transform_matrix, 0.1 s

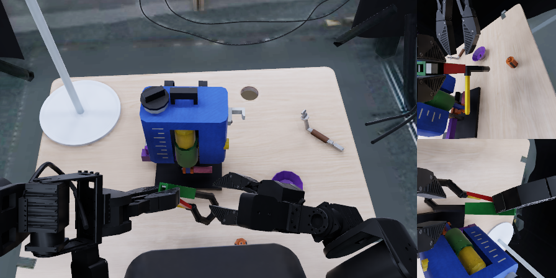R 348 -39 180, 45 61 -65, 88 -21 42, 36. L 335 53 230, 45 -62 -65, 41 79 -46, 20. Camera 19 0 906, 54 -3 -84, -5 -100 0
right matrix: -0.122 0.883 0.453 0.348 0.768 -0.205 0.607 -0.039 0.629 0.421 -0.653 0.180; gripper: 0.036
left matrix: -0.796 0.408 0.446 0.335 0.057 0.786 -0.616 0.053 -0.602 -0.465 -0.649 0.230; gripper: 0.020

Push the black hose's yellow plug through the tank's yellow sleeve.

right matrix: -0.121 0.885 0.449 0.353 0.767 -0.203 0.608 -0.028 0.630 0.418 -0.655 0.169; gripper: 0.035
left matrix: -0.795 0.409 0.447 0.335 0.058 0.785 -0.616 0.053 -0.603 -0.464 -0.649 0.230; gripper: 0.000
